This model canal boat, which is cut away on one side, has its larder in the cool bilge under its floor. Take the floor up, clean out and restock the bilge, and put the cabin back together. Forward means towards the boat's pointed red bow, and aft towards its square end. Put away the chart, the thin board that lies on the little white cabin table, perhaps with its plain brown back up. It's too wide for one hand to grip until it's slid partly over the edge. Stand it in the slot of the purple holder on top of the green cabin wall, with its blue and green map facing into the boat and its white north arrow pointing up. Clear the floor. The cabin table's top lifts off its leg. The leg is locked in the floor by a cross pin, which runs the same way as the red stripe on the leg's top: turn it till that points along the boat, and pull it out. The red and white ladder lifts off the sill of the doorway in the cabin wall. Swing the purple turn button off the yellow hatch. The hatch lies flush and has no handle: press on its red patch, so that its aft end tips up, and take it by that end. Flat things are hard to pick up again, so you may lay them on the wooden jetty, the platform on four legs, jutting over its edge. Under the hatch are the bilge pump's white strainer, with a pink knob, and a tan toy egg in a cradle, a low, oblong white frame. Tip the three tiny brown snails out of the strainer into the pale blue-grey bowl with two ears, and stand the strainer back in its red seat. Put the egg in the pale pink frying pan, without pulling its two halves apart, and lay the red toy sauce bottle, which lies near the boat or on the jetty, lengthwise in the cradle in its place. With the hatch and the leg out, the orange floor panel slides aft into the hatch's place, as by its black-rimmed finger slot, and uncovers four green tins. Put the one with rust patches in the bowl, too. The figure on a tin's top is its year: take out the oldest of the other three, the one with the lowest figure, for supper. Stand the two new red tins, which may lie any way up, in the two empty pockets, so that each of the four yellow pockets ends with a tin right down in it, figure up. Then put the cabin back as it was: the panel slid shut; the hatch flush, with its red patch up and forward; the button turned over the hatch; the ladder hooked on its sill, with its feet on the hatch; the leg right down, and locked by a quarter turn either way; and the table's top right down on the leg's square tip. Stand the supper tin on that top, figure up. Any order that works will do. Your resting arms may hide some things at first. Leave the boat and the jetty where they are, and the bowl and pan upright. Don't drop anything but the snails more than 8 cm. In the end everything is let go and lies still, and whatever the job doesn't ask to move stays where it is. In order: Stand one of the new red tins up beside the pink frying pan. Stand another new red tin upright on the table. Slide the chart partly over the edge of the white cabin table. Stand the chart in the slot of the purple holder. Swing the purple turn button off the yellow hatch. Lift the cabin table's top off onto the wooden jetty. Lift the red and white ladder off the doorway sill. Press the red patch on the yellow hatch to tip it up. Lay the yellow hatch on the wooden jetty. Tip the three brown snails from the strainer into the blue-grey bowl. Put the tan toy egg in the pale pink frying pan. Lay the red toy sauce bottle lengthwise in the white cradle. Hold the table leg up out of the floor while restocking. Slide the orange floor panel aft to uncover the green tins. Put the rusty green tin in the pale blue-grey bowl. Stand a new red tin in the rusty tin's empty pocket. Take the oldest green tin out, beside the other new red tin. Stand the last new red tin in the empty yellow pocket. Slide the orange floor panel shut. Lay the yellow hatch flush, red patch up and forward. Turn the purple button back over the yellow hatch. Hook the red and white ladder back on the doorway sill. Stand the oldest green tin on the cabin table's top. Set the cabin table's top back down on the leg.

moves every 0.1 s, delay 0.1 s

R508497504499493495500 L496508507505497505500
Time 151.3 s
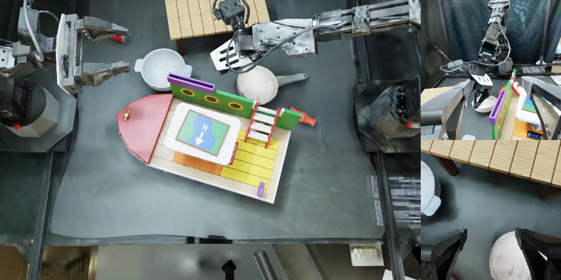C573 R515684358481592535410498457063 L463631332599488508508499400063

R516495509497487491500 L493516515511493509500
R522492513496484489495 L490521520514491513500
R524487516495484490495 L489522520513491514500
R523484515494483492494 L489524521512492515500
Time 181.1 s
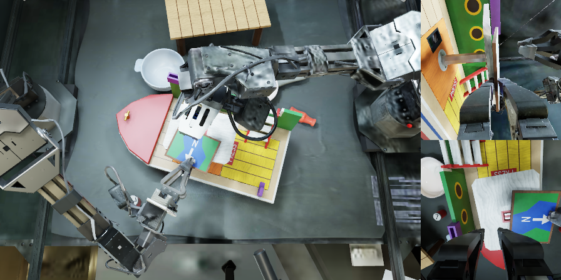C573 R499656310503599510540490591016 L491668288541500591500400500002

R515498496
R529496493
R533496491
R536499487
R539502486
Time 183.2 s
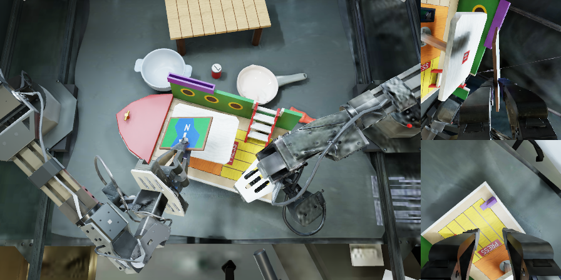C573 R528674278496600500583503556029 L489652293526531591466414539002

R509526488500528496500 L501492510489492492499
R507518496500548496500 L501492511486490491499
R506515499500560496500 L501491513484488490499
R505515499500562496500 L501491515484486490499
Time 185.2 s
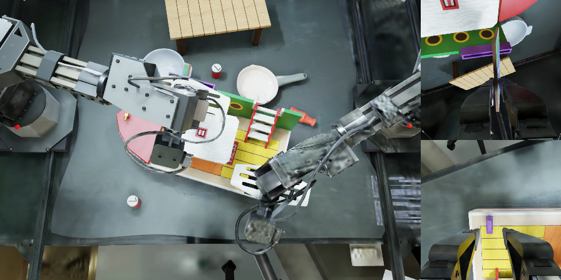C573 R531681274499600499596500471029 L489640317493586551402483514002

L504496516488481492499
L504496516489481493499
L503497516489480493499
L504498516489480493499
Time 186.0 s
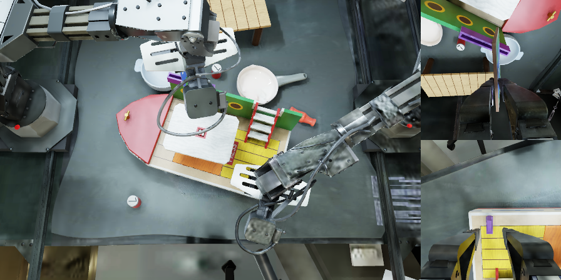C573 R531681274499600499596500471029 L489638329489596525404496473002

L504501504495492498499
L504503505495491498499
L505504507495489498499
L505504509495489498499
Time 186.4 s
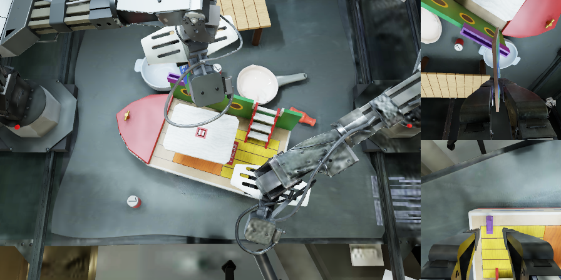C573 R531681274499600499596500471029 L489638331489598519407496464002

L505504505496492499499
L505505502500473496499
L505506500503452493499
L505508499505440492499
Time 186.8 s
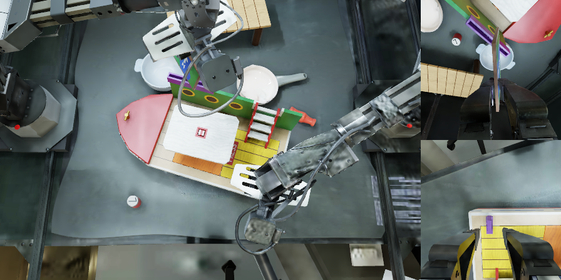C573 R531681274499600499596500471029 L489637333490598515419500442002

L505508501506438492499
L506508501504461495499
L506507501501484498499
L506507501500496500499
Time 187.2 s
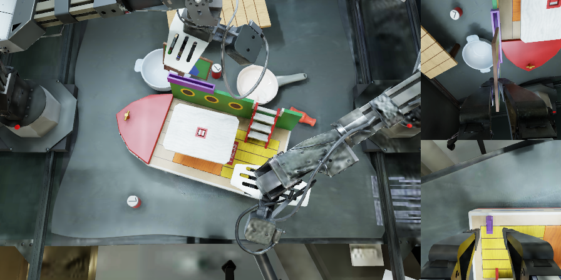C573 R531681274499600499596500471029 L489637332489598514467510406002

L506507501
L506507501
L505507501
L504505501
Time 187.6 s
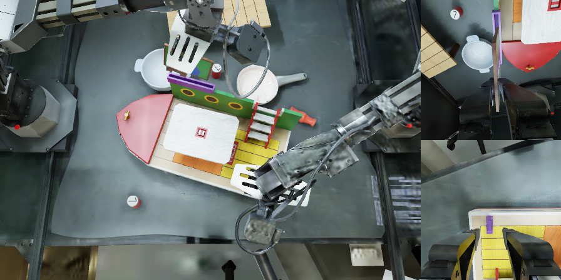C573 R531681274499600499596500471029 L490638332489598514468510406002

L502503501
L502502500
hold
hold
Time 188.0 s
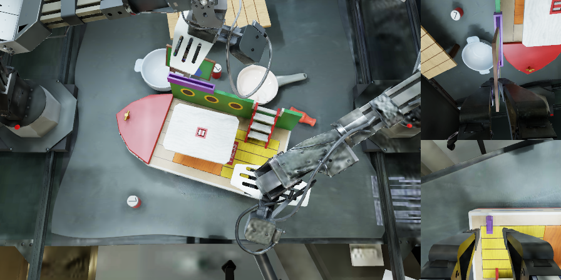C573 R531681274499600499596500471029 L490639333489598514469510405002

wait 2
R501507499 L500505499501500499499
R501515499 L500509498501500498499
R502521499 L498512498
R502522499 L496509498502500498499
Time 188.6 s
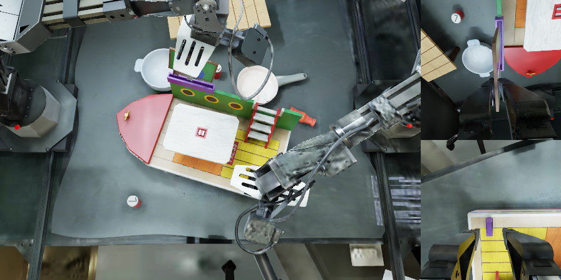C573 R531684274499600499596501470029 L492642333490598514470511405002

R502514499 L496505498
R502507499 L496503497
R501502499 L495500498
R501502499 L495498498
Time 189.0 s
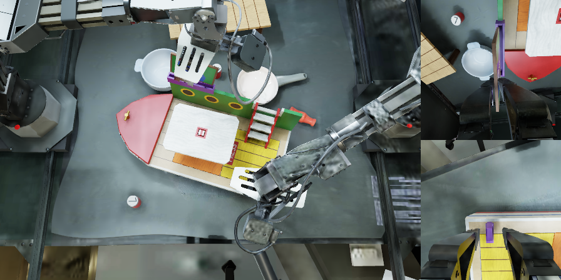C573 R531688274499600499595501470029 L492645333491598516471512405002

R501502499 L495496498
R502501499 L495496498
R501500499500499500477 L495495498
R501500499500499500477 L495496498
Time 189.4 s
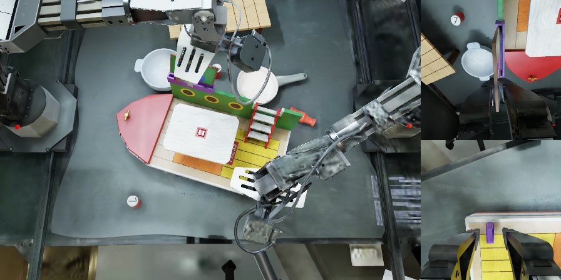C573 R531688274499600499595500470024 L492645333491598516471512405002

R500500499500500500489 L497497499
L498498500
hold
hold
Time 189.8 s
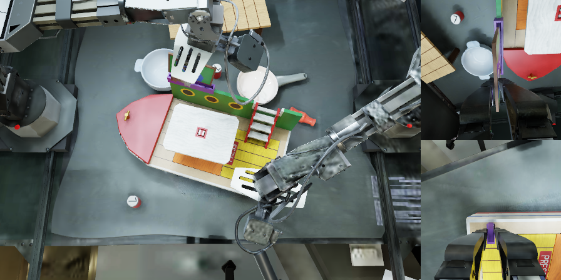C573 R531689274500600499595500470008 L491644332491598516470513405002

R500500500500476500500
R500500500500452500500
R500499499499439500500
R500500500499437500500
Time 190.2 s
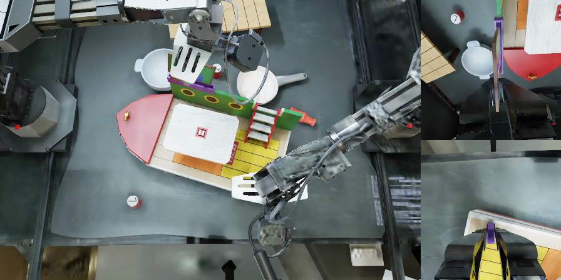C573 R531689274500600500600500508008 L491644332491598516470513405002

R500500500499436500500
R500500500499437500500
R500500500499437500500
R500500500499437500500
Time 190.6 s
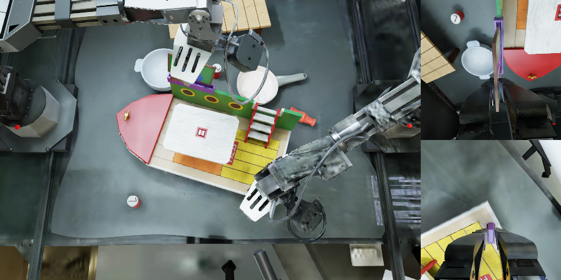C573 R531689274500600500561500579008 L491644332491598516470513405002

R500500500499460501500
R500500500499484501500
R500500500500497500500
hold
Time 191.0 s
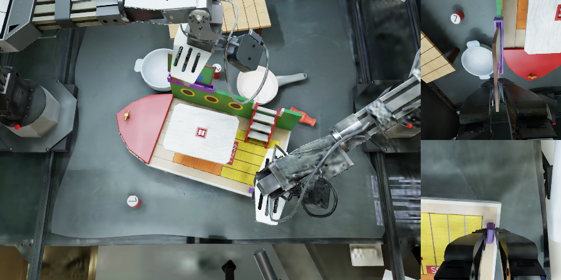C573 R531689274500600499522501597008 L491644332491598516470513405002

hold
hold
R500500500500499500521
R500500500500499500521
R501500501500500500513
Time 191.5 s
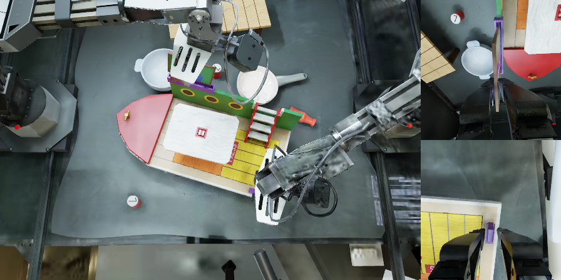C573 R531689274499600499521501598021 L491644332491598516470513405002

hold
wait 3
R500493500
R499487500
R499484500
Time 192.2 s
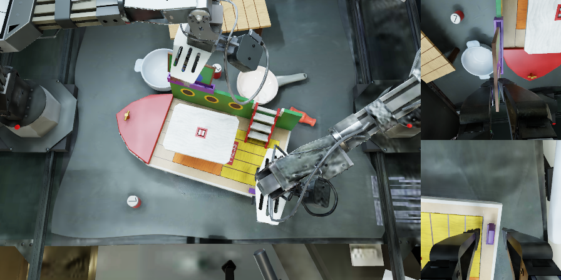C573 R531689274500600500521500598028 L490644332491598516470513405002

R497484498
R495484498
R496484498
R496483498
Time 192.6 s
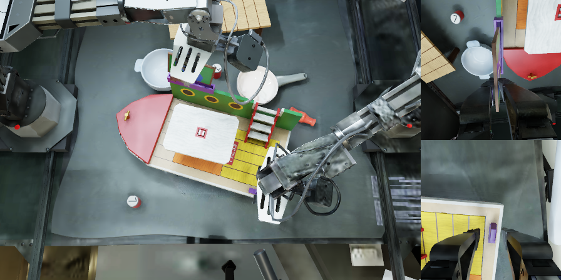C573 R532686274501600501521499598028 L490644332491598516470513405002

R495483497
R495483497
R495485497
R496488498
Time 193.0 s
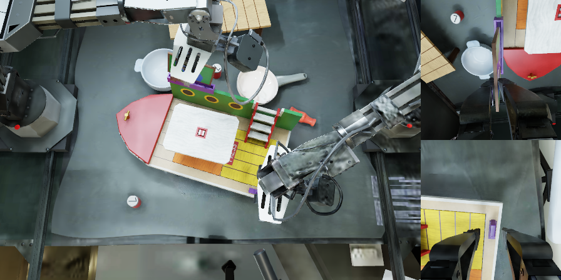C573 R532684274501600501521499598028 L490644332491598516470513405002

R496490498
R496491498
R496491498
R496491498
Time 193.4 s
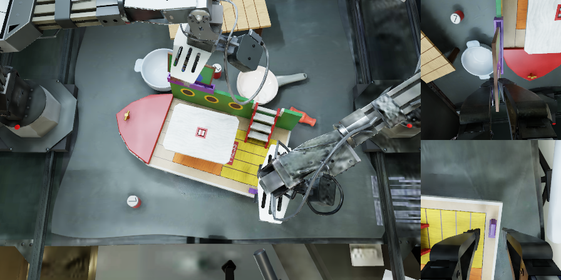C573 R532683274501600500521499598028 L490644332491598516470513405002

R497493498
R498497499
R499498499
hold
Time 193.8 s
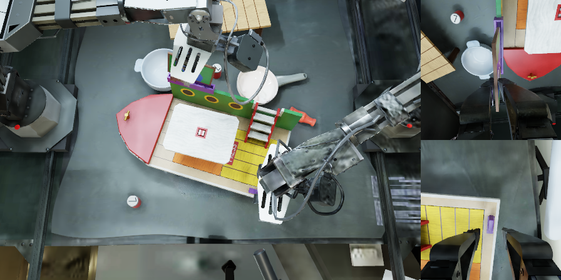C573 R531681274500600499521501598028 L490644332491598516470513405002

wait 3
L500501499
L500503500500501501499
L500505499
L500506500
L501507500
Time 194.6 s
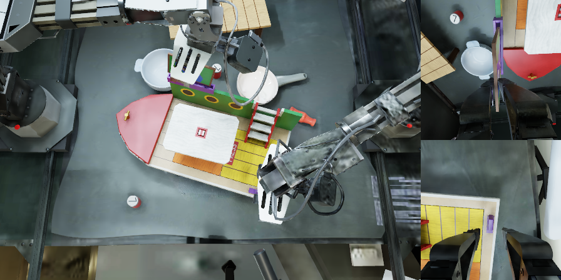C573 R531681274499600499521501598028 L490645332491598516470513405002

L502507500
L502506499499500497499
L503507499498500494499
L500506500498500492499
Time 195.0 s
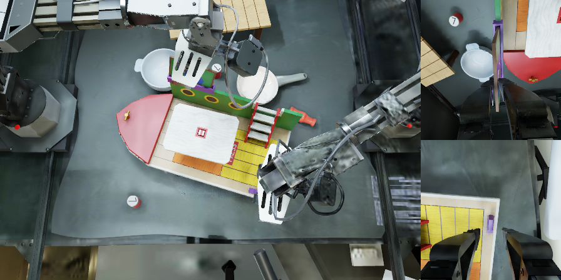C573 R531681274500600499521501598028 L491648332492598516469513406002

L498505501497499492499
L498505501497499493499
L498505500497500494499
L498506501498500495499
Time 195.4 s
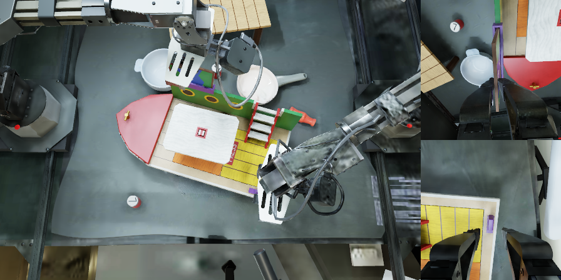C573 R531681274500600499521501598028 L490649332500599514470513406002

L498506501499499497499
L499504500
L500502500
hold
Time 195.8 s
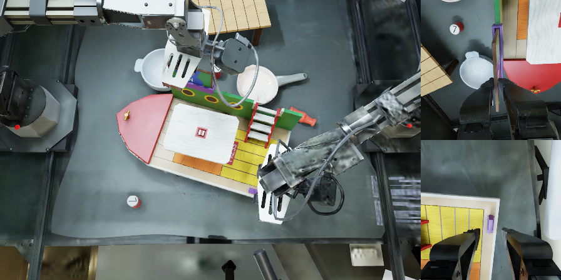C573 R531681274500600499521501598028 L489651332503599513471514405002

hold
R500500500500524500500 L500500500499500499523
R500500500500547500500 L500500500499500500523
R500501500500560500500 L500486499498499497516
R500501500500562500500 L499473498497498495500
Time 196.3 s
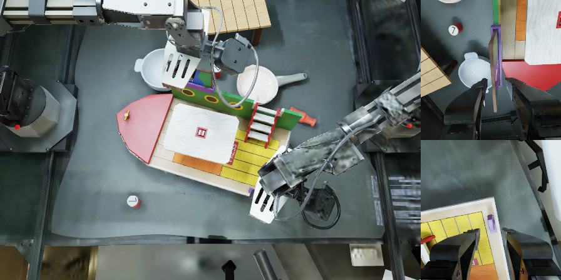C573 R531680274499600499556501583028 L489651332504599512471513405022

R500501499500562500500 L500473494492495489500
R499501499500562500500 L501480491489493485500
R500502500500562499500 L500491490487491483500
R499503500500562499500 L499497489487490484500
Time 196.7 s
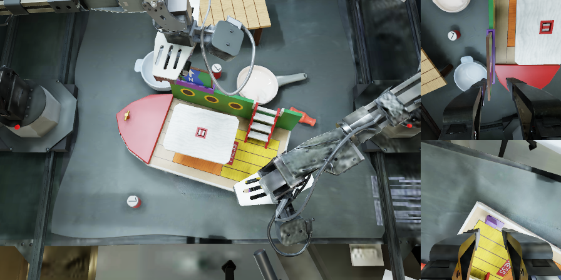C573 R531680274499600499599502517028 L489644329516599503478507403023

R500504500501562499500 L499500488486489485500
R499505500500563499500 L499501488486489485500
R499506501500563498500 L499502488486489486500
R499505501500563499500 L499502489485488487500
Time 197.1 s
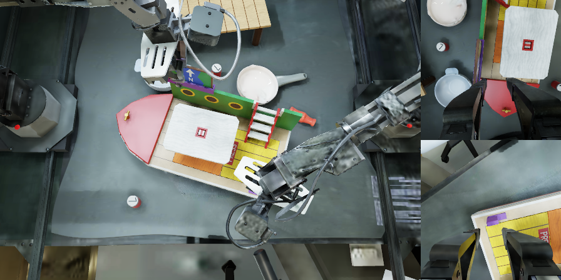C573 R532679273499600499580500440028 L488643324536593491491494401023

R498506502501563499500 L500502489485488487500
R498506503501563499500 L500502489485487487500
R497506503501563499500 L500503489485487488500
R497506504501563499500 L500504489485487489500
